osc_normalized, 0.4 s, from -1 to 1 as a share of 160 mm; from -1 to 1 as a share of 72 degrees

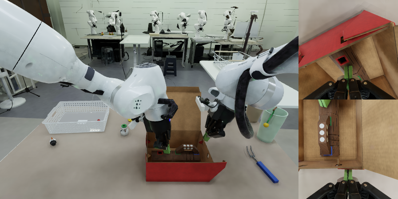R 437 -232 84, -2 37 -93, 100 4 0, 0. L 380 -70 66, 1 -22 -97, 93 -35 9, 0. Camera -99 -21 540, 88 4 -47, 5 -100 1

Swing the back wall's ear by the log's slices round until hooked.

[-0.023, -0.137, 0.116, 0.000, 0.000, 0.000, 1.00, 0.000, 0.000, 0.000, 0.000, 0.000, 0.000, 0.99]
